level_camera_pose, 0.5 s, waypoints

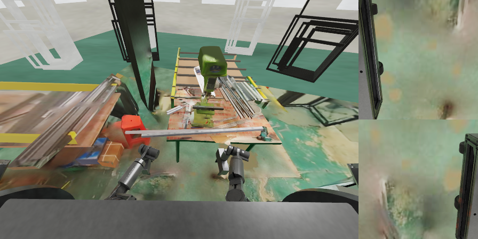R 321 980 381, 0 100 0, -1 0 -100, 96. L -224 981 383, 0 100 0, 1 0 100, 96. Base. Camera 1094, 1 73 68, 100 -1 0
R580745345500600500499500400096 L444745346500600500501500600096 B500500500

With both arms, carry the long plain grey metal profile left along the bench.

B521510501
